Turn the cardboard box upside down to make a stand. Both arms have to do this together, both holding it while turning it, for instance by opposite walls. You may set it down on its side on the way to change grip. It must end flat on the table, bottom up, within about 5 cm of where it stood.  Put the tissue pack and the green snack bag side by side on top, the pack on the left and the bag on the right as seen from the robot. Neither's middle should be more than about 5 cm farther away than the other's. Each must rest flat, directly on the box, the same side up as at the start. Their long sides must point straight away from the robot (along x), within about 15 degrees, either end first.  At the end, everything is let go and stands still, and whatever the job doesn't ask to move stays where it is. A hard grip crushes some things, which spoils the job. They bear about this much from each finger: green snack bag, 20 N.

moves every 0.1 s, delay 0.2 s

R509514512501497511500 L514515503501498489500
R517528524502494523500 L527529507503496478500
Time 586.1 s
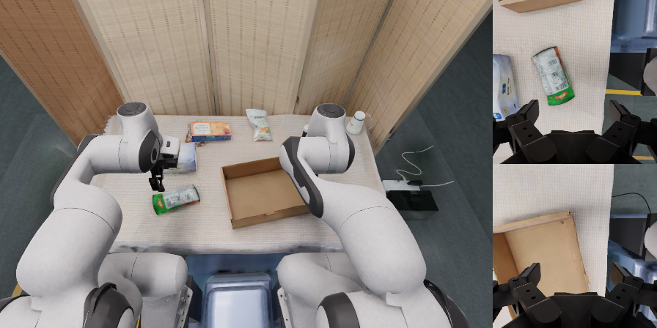C556 R557707375502600497502497400085e558620259 L432706373500600497503497400085e433620256

R525543534503491533500 L539543509504495468500
R531555539502490538500 L543553508503495464500
R532562542501490538500 L545556508502495463500
R532561546500490536500 L545556509502494463500
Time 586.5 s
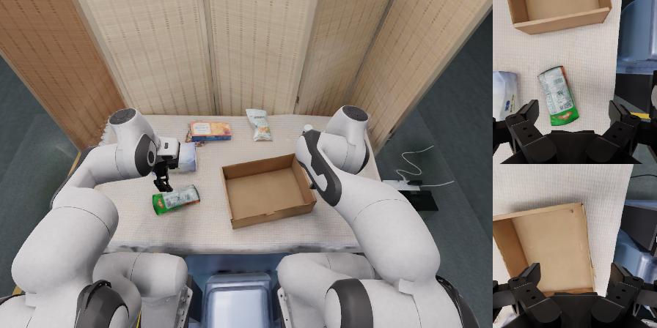C556 R561711380480598501509503400085e562618265 L440712375520598503507502400085e429620258

R533558551500489534500 L545555510502494464500
R535557552500488533500 L543555511502494465500
R536558552499486533500 L541556511502494466500
R538561552500486533500 L539557513502494468500
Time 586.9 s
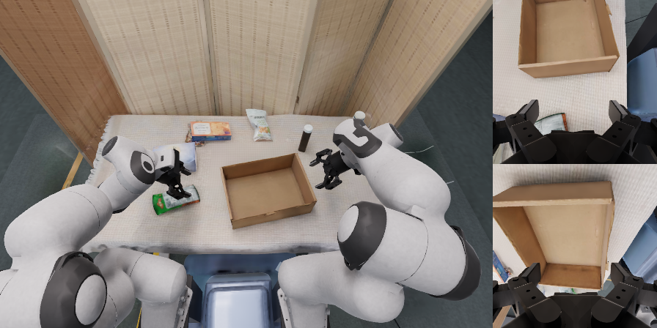C556 R569725390441581502515514402085e569614293 L454726378558581511514503401085e420617269

R535566548500486531500 L533560514502495472500
R533569543500487530500 L529562515502496476500
R523571532500489524500 L520566518502497484500
R514568524500491519500 L513573518501498490500
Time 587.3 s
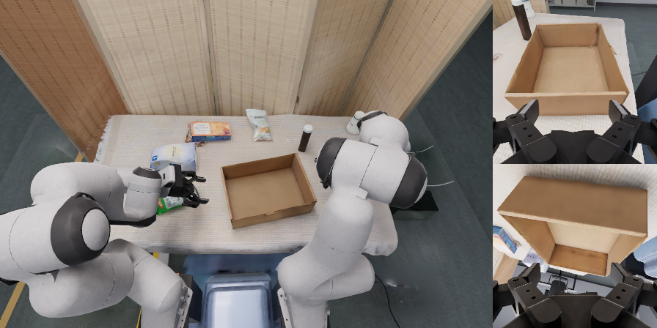C556 R577738403418557496519522404085e569625335 L468738379583552519522501402085e420614294

R505564516500494511500 L508578515500500497500
R498560511501496507500 L506580511
R497538508501498504500 L504560508
R499521506501499503500 L501538506
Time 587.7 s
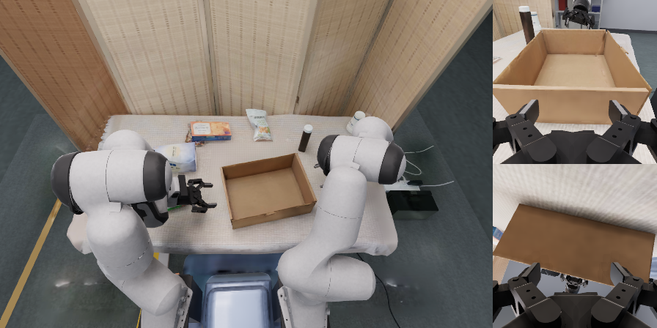C556 R581760408410542489522524406085e578648358 L473755382589540523525500403085e439620325

R502508505 L499518506
R504501505 L498504507502498498500
R504500505 L498499505502498498500
R503501503 L499499502
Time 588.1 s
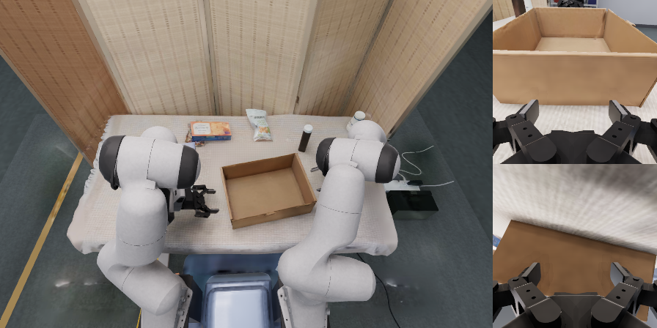C556 R580767409409540488524524406085e579655362 L474768383589542520522498403085e449629340

R501501502
R500502501 L502502498
R499502500 L503502497
R499503500 L502502497
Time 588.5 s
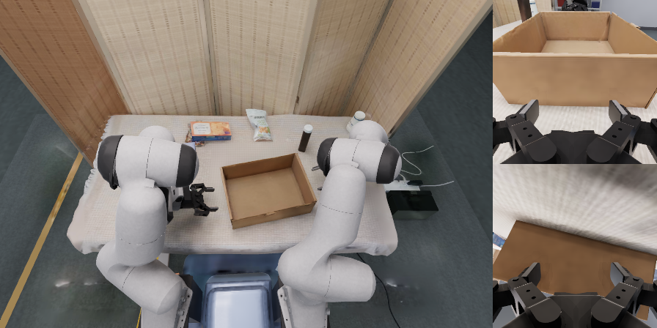C556 R581767410409540489523525406085e580655362 L473767385589540522524500403085e448630340

R499502500 L501502498
L500502498
L499502498
L500501498
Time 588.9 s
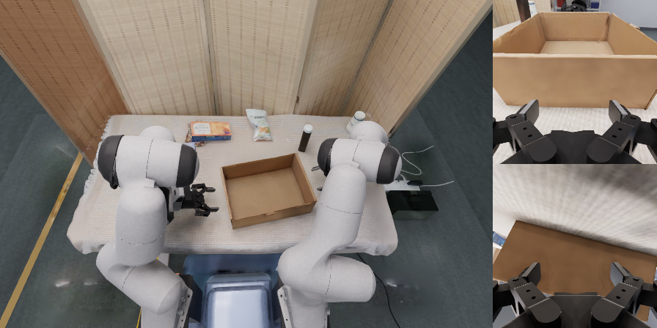C556 R581767410409539489522526406085e581656362 L474767384589540522524500403085e448630340

hold
hold
hold
hold
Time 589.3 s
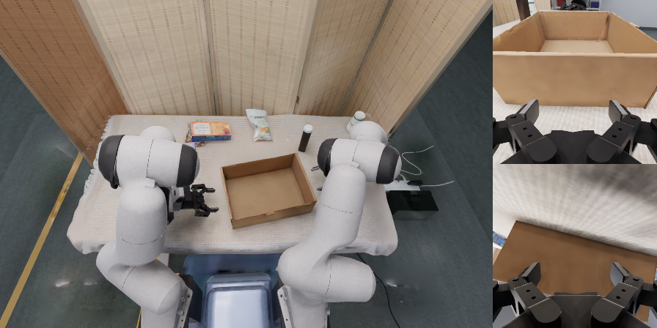C556 R581767410409539489523526406085e581656362 L474767384589540522524499403085e449630341

R486501494 L513501503
R472503489 L525503505500501500500
R470504488 L526504505
R468503488 L526504504
R470500489501502498500 L522504506
R474497491501503497500 L518504508
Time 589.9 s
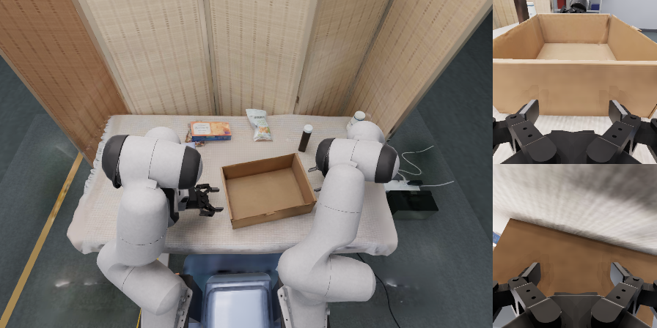C556 R576769409408537487523525406085e579656363 L480767384589539522524500403085e451630340

R477494491501503497500 L517503509
R480493491501502497500 L515502509
R480492490501502498500 L515501509
R480489490 L515497508
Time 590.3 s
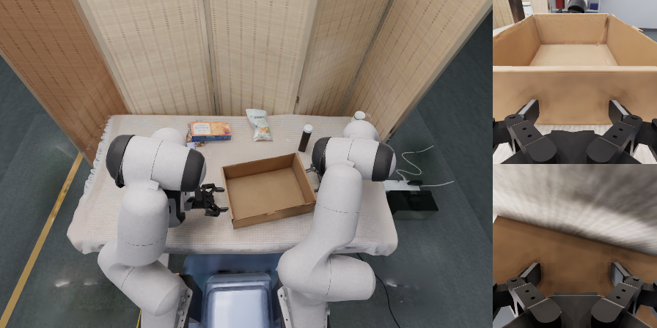C556 R571770408408538488523525406085e576654363 L484768385589539522523500403085e453630339

R480486490 L514493508
R480476490 L514481508
R480467490 L514470507
R481453490491500498500 L514453507491502498500
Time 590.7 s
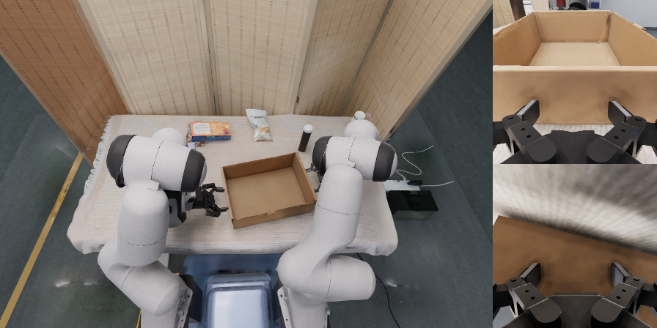C556 R571769408408539490522526406085e576652361 L485768385589540522524501403085e453630339

R481443488482499496500 L514437505483502495500
R480442486475498496500 L514431502477502492500
R479447485472498496500 L512433502476501490500
R479457484470497498500 L512441501475500489500
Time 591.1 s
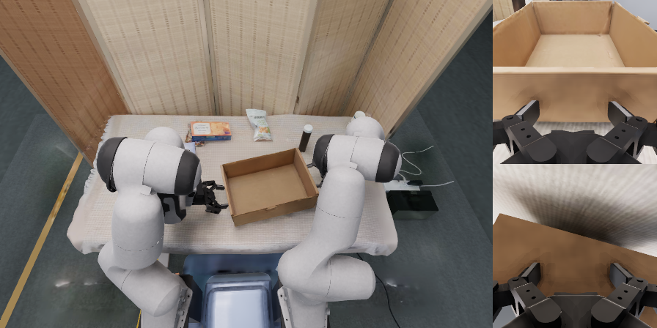C556 R571759409409540488521519404085e575647358 L485763387589542518524491403085e450626334

R480467483469496499500 L513451499474501488500
R481475483469496500500 L513457497474501487500
R483480484468496500500 L512461497474501487500
R484486485468497500500 L511466497474501487500
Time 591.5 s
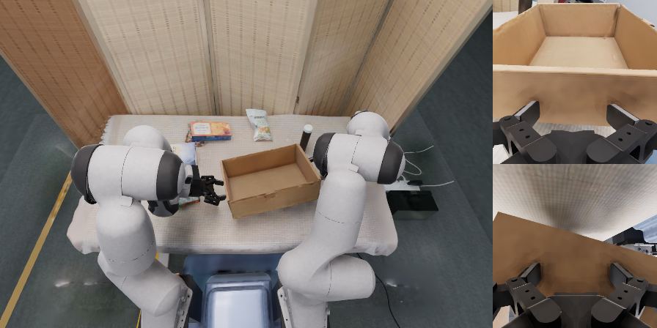C556 R570746409410539480519493402085e573642355 L486751387592537511525465410085e443621327

R487490487468497500500 L509471497474500488500
R487493486468498501500 L508475498474499488500
R487494485467498502500 L508479498474499488500
R488493485467499502500 L509483497474499488500
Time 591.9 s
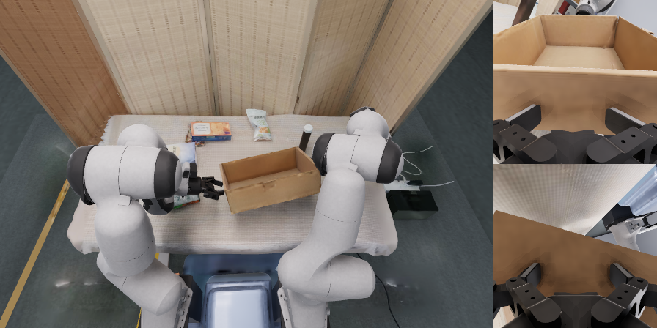C556 R569741408410532471518467407085e574643356 L487744386596527507522441423085e441621328

R488492486467499503500 L509486496475499488500
R488493489467501502500 L510489497475498488500
R488495493468502502500 L511492499475497488500
R489497496469504502500 L511493502475495489500
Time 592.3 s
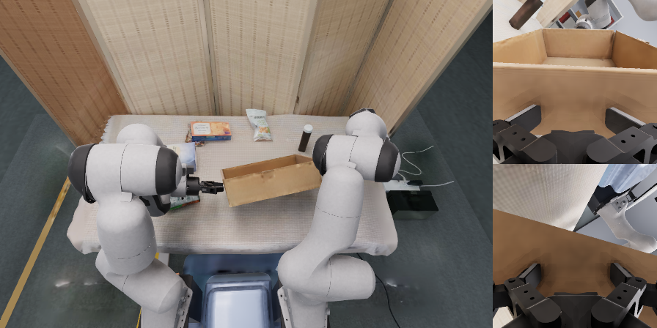C556 R569739405409522466516442420085e575648359 L487740384598516507517421441085e441622330

R488497499469505502500 L511494502475494489500
R488497500469506502500 L511494501475493489500
R488497500469507502500 L511494500475492489500
R488496500470507501500 L511493500475491490500
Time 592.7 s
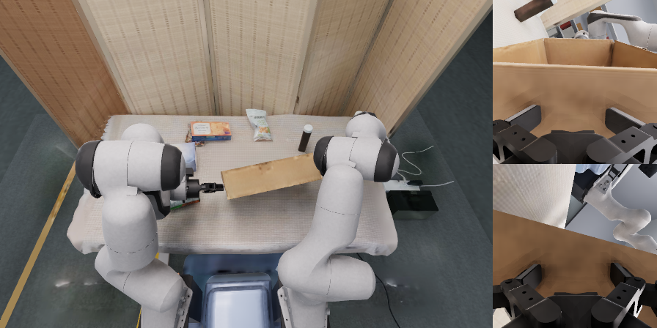C556 R569738404407512466513423438085e577652361 L488739385599508511511408463085e442624334

R489496499470507500500 L511493500474491490500
R489496498470508499500 L510492499474491491500
R489496497470509499500 L509491499474491491500
R489496496471510498500 L508490498475491492500
